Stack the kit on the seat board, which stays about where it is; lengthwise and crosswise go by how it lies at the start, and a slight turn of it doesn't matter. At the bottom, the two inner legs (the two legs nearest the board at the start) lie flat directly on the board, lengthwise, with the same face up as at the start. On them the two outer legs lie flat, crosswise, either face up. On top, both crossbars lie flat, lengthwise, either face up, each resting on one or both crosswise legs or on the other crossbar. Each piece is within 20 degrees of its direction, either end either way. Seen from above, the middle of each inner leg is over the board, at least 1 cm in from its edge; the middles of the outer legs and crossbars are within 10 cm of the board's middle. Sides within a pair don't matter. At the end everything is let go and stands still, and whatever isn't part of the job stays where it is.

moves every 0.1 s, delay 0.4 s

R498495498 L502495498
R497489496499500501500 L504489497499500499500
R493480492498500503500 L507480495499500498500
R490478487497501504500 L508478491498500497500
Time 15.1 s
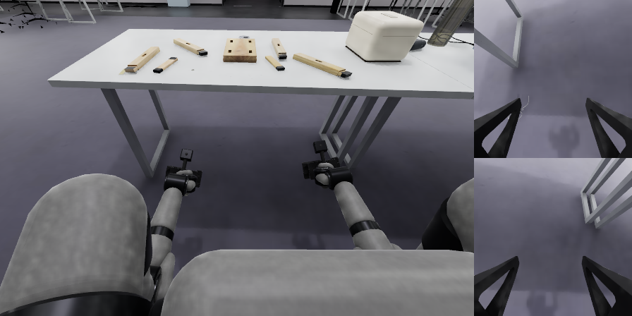C546 R585653387513564576597478502089e576603268 L445662381487569571598522497089e455604266

R489476485497501504500e495507488 L509476488498499497500
R490476484497501503500 L508475488498499497500e507506490
R492476485498501503500 L508475489498499497500e508506492
R492475486498501504500 L511477490498500496500
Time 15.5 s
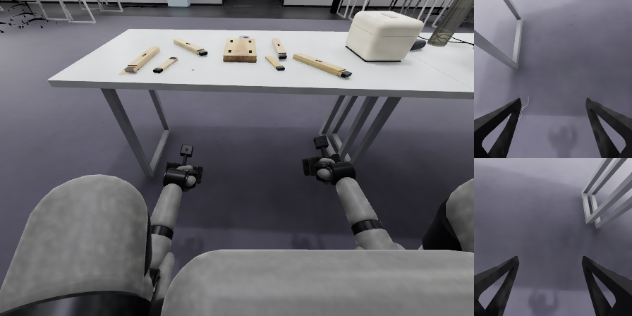C546 R582645385511566575598481503089e576603266 L449654380489570571598519496089e455604265

R492475485497501504500 L513476490499500496500
R491474486497501504500 L512475490499499496500
R490474487498502505500e489504500 L512475490498499496500
R491474487498502504500e487504501 L512474491499499496500
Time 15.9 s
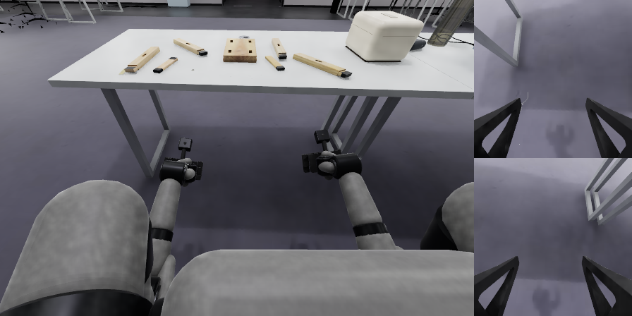C546 R578635379509569572599484503089e575605264 L451643376490572569599516498089e456606262

R491474486498502504500 L510473492499499496500
R491474486498501504500 L510473491499499496500
R491472488499501505500 L510473491499499496500
R491472488498502505500 L511471492500499496500
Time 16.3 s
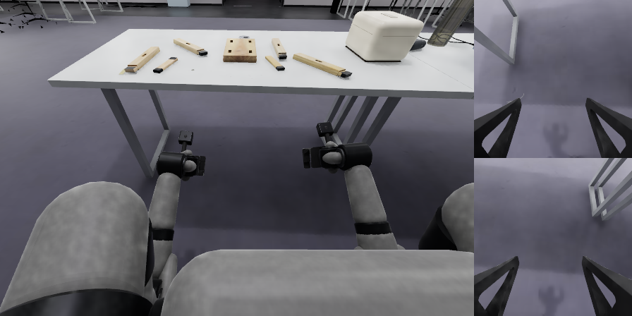C546 R574625374506572569599489503089e573605264 L455634372493574567599512498089e457606261

R490470489499502505500 L511472492499499497500
R494468490499502503500 L511470493500500497500
R496469492501500503500 L511468493500500496500
R499479494498501502500 L507477496
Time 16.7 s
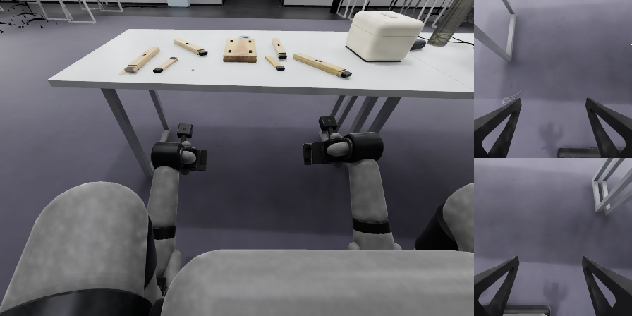C546 R569616367502575566600495503089e570605265 L459624367496576565600506499089e460606262

R500478495497502501500 L507480494498499498500
R500473496 L506475495
R502470497 L506467498
R502467499 L503465499
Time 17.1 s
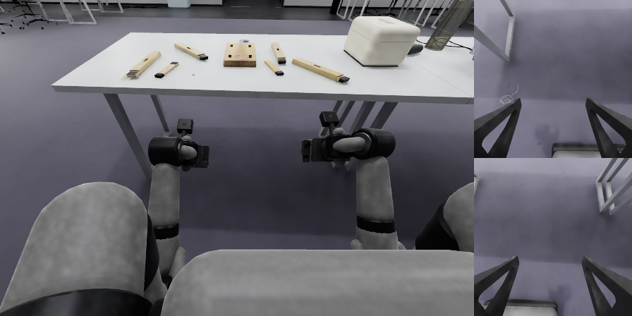C546 R565611365497575566600499505089e572605266 L461619364497575566600502501089e464607261

R502466499 L502465500
R502466499 L502466500
R503466499501501500500 L502466500
R502476499498502500500 L502476500
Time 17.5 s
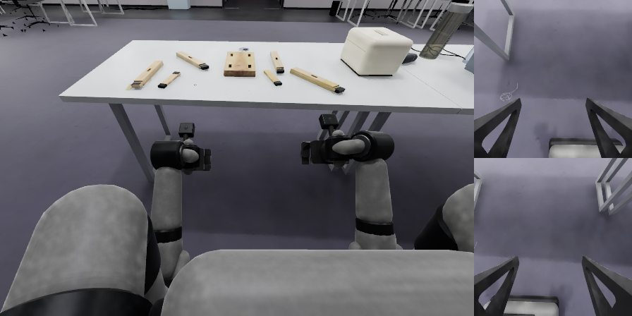C547 R566612362498576566600500503089e570605263 L463621362499577564600501501089e465607260

R501477499 L501476500
R502474498 L502472501
R502470498 L502468500
R502469498 L501467501
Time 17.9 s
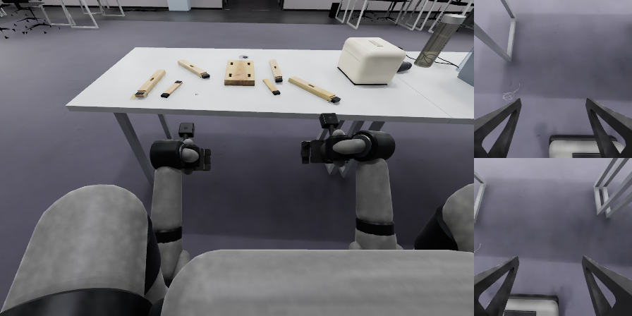C546 R567612364498575566600500503089e571606265 L464621363499577564600501501089e466608261

R502469499 L501466501
R502468499 L501467500
R502467499 L501467499
R502466499 L501466500
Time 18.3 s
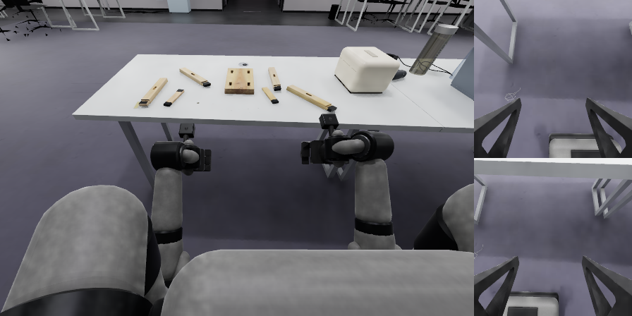C546 R564614364499575566600500501089e567607265 L462623365500576564600500500089e463609262

R502466499501500500500 L501465500
R501476499498501500500 L501476500
R501477499 L501475501
R502473499 L501471502
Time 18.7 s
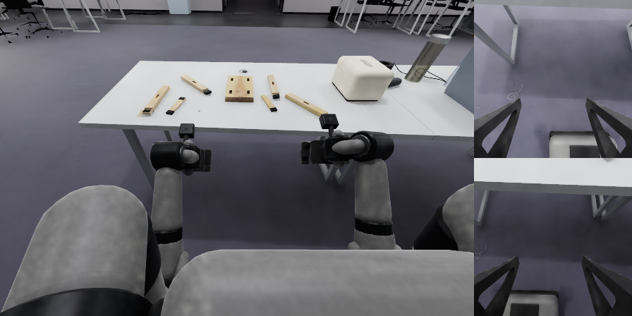C546 R565611363499575566600500501089e568604264 L463620363500577564600500500089e464606261

R501469499 L501468500
R501468499 L501467500
R502468499 L501467501
R502467499 L501467500
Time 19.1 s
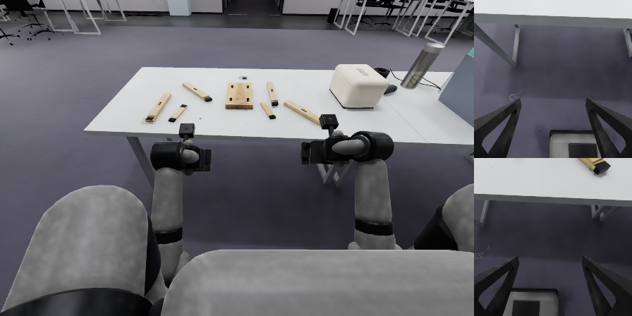C546 R567612363499576565600500501089e570605263 L464620363500576565600500500089e465607260

R502466498 L501467500
R501467499 L501466500
R501469499 L501465500
R501480498 L501470500
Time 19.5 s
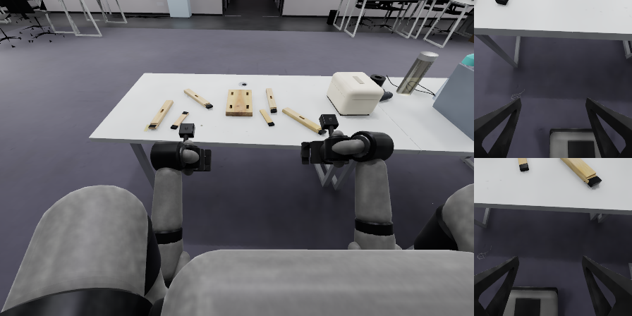C546 R565612363499576565600500501089e568605263 L463621363500576564600500500089e464607260

R502490498 L501476500
R502497498 L501482501
R502502498 L501486501
R502504499 L501488501
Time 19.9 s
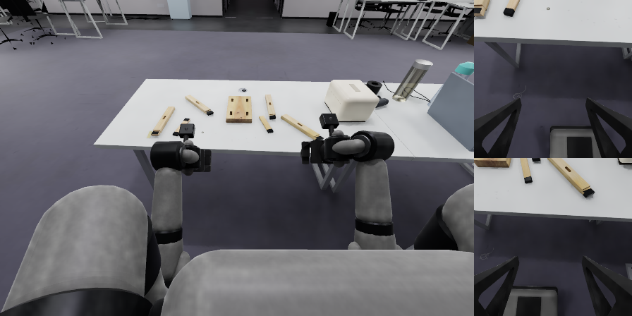C547 R566613360499575566600500501089e568608261 L464623360500577564600500499089e464610258

R502503499 L501490501
R501503499 L499491501
L499492501
L499493501
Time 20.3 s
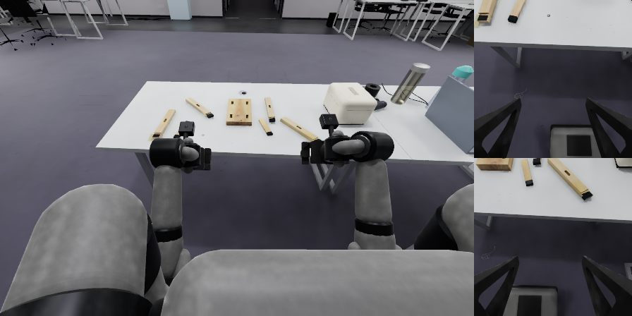C546 R566615362499576566600500502089e570608263 L464621361499577564600500501089e465609260

L499496500
L499498500
hold
hold
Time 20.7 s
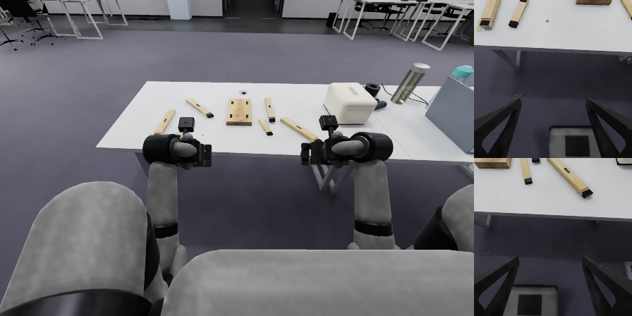C546 R566616362499576565600500502089e569608263 L464617361500576565600500501089e463608262

hold
hold
hold
hold
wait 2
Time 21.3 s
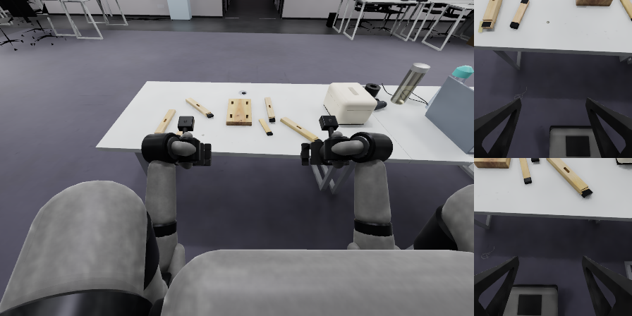C546 R566616362499576565600500501089e569608263 L464617361499576565600500501089e463608262

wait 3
B505500500
B510501500
B515501499
R500498500 B518501499
R500498500 B520502499
R501498500 B520502500
R500498500 B520502500
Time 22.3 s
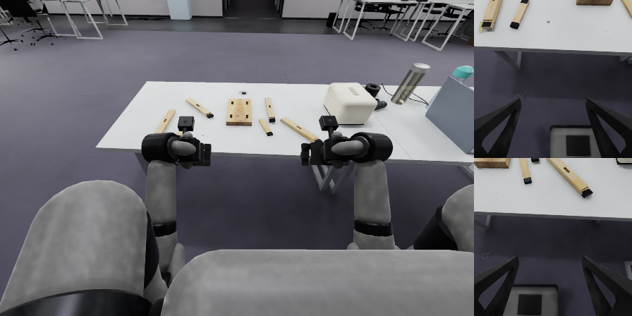C546 R566616362499576565600500501089e569608263 L464617362499577564600500501089e463608263

R500498500 B520502499
R500498500 B520502499
R500498500 B520502499
R500498500 B520502500
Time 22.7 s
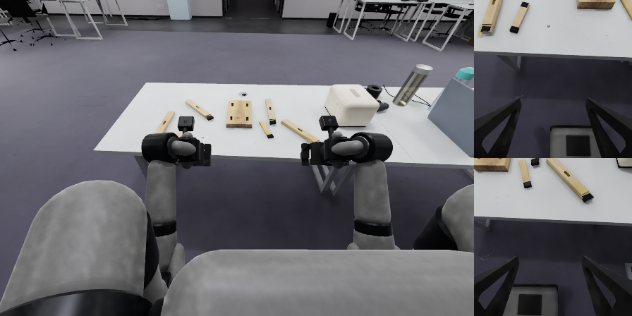C547 R568615363499576565600500501089e571607264 L466616363500577564600501500089e465607264

R500498500 B520502499
B520502499
B519503499
B519503499
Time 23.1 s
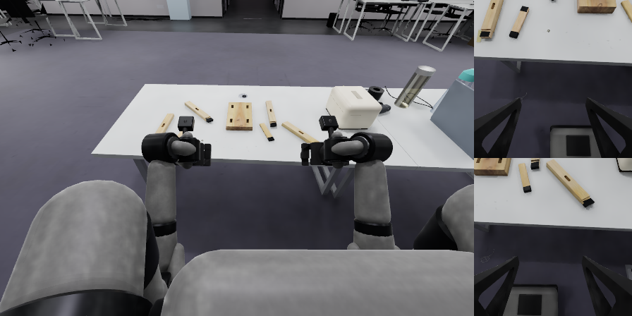C546 R565615365499576565600500501089e568607266 L464615365499576564600501500089e462607266

B519503499
B520502499
B520502499
B520502499
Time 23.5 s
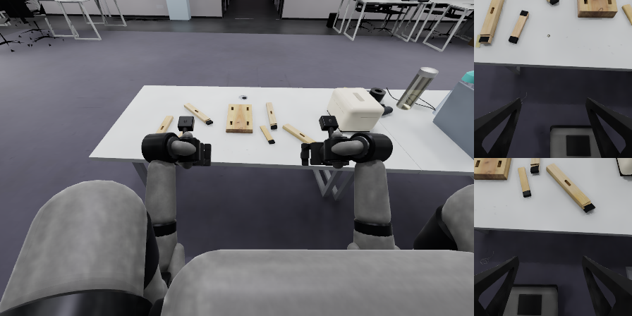C547 R562620361500576565600500500089e564612262 L461620362500576564600501499089e457612263

B520502499
B520502499
B520502499
B520502499
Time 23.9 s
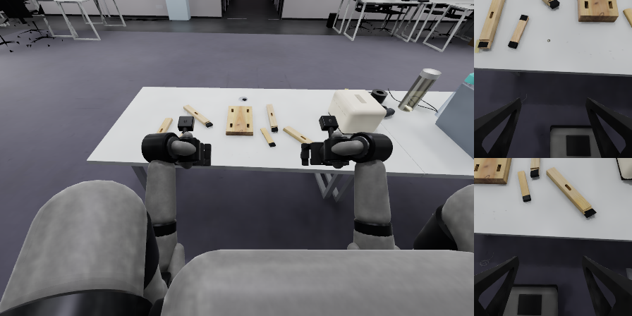C546 R567614364500576565600500500089e569606265 L465615365500576564600501500089e463606265

B520502499
B520502500
B520502499
B520502499
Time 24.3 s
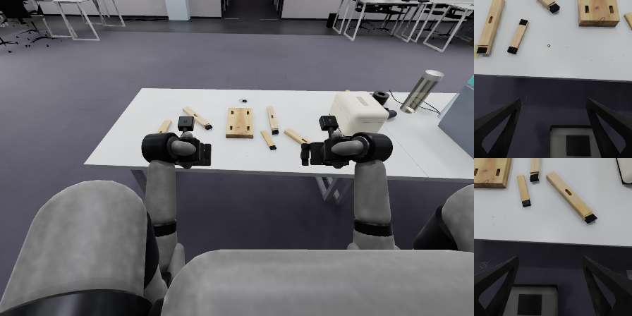C546 R567615364499576565600500501089e569607265 L465616364500577564600501500089e463607265

B520502499
B519502499
B519502499
B519502499
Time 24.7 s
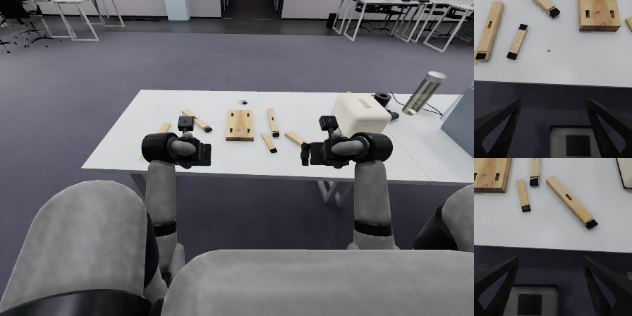C546 R566614365499576565600500501089e569606266 L464615365499577564600501501089e463606266

B520503499
B520503499
B520503500
B520502500
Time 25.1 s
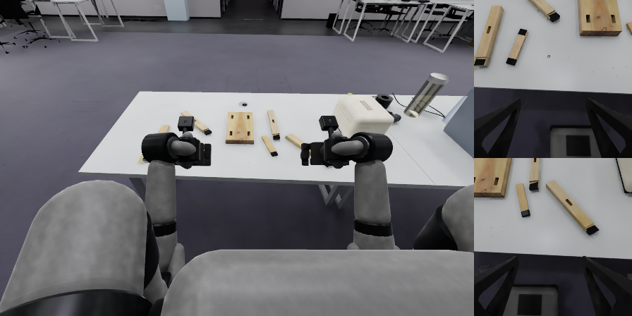C546 R565616363499576565600500501089e568608264 L463616363499577564600501500089e461608264

B520502499
B520502499
B520502499
B520502499
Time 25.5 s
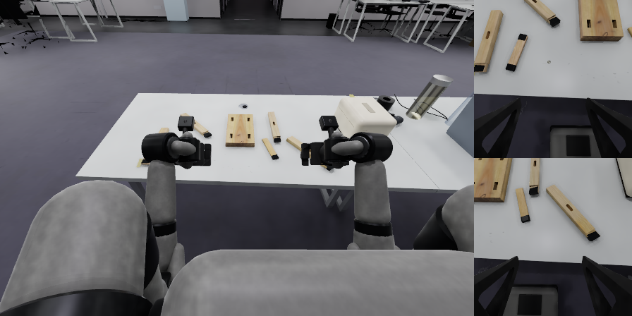C546 R568614363499576565600500501089e570606264 L466615364500577564600501500089e464606264

B520502499
B520502499
B520502499
B519502499
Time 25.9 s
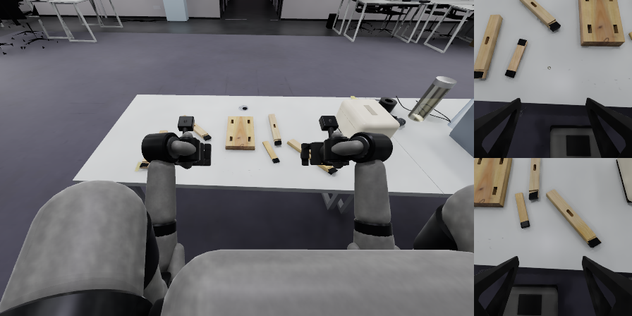C546 R569616366500576565600500500089e571608267 L467616367500577564600501500089e465608268

B519502499
B519502499
B520502499
B520503499
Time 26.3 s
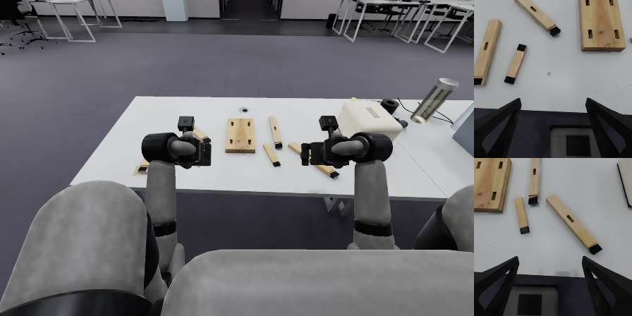C546 R566618365499576565600500501089e569610266 L464619364499577564600501501089e462610265

B520503499
B520503499
B520502499
B520502499
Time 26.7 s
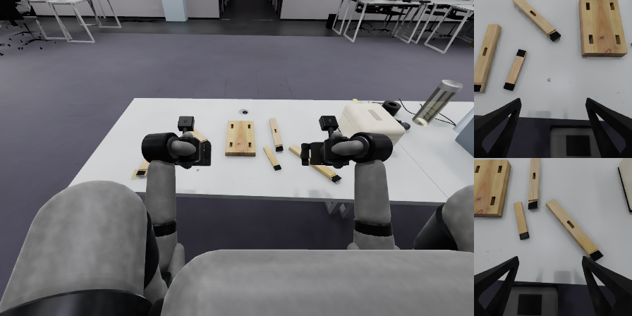C546 R566615362501576565600500499089e567607263 L464616364501577564600501498089e460607265

B520502499
B520502499
B520502499
B520502500
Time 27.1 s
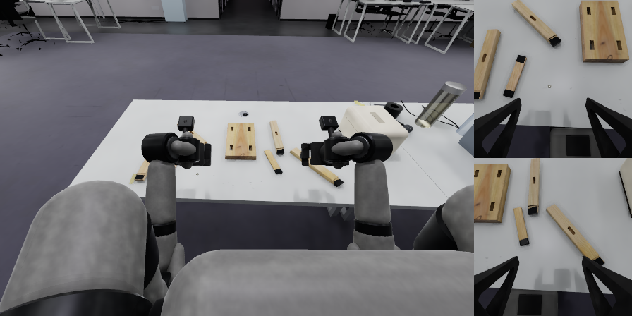C545 R567611363499576565600500501089e571603264 L466612363499577564600501501089e464603263

B520502499
B519502499
B519502499
B519502499
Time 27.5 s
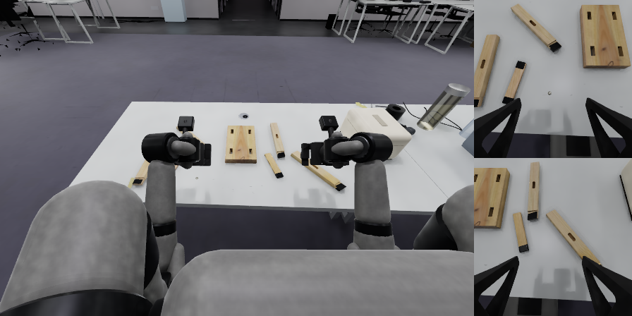C547 R563619363499576565600500501089e566611264 L462619363499577564600501500089e460611263

B520502499
B520502499
B520503499
B520503499
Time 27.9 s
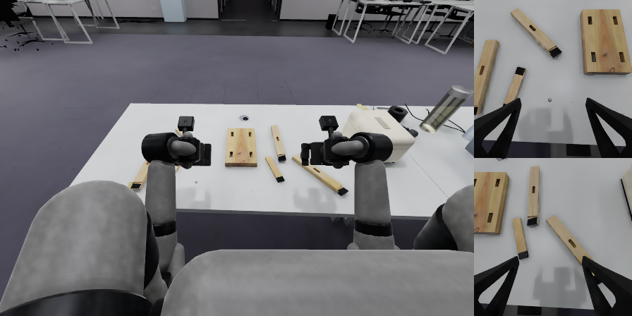C547 R567615361500576565600500500089e570607262 L465616361500577564600501500089e463607262

B520503499
B520502499
B520502499
B520502499
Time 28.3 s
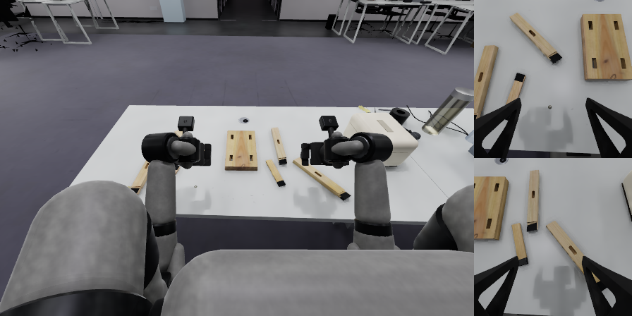C546 R565614364499576565600500501089e568606265 L463615364499577564600501500089e461606265

B520502499
B520502500
B520502500
B519502499
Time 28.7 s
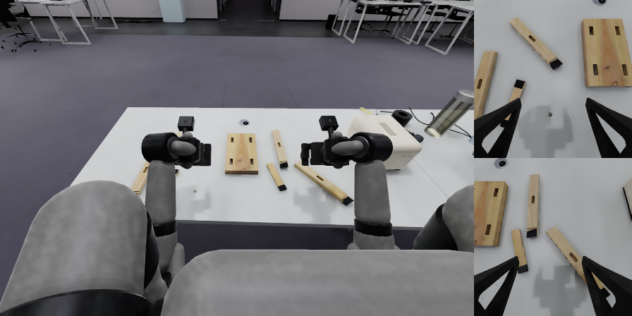C547 R566616363500576565600500500089e568608264 L464616364500577564600501500089e461608265

B519502499
B519502499
B520502499
B520502499
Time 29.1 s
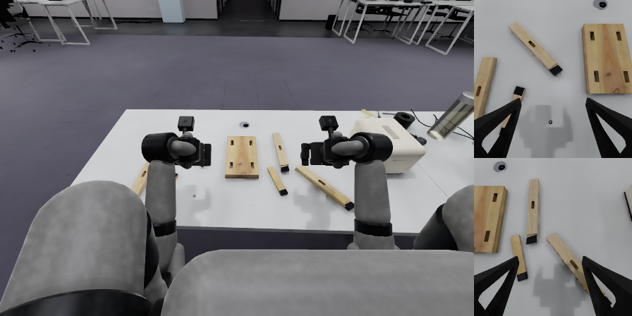C546 R568612368499576565600500501089e570604269 L466613368500577564600501500089e464604269

B520503499
B520503499
B520503499
B520502499
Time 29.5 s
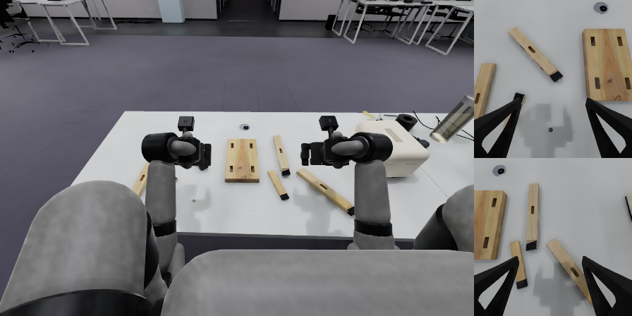C546 R566614362500576565600500500089e568606263 L464615363500577564600501499089e462606264

B520502499
B520502499
B520502499
B520502499
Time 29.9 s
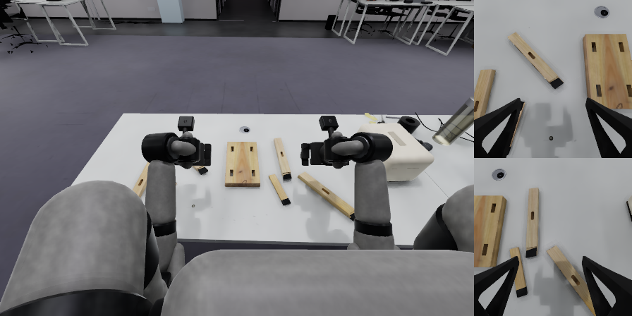C546 R565616365500576565600500500089e568608266 L463616365500577564600501500089e461608266

B519502499
B519502499
B519502499
B520502499
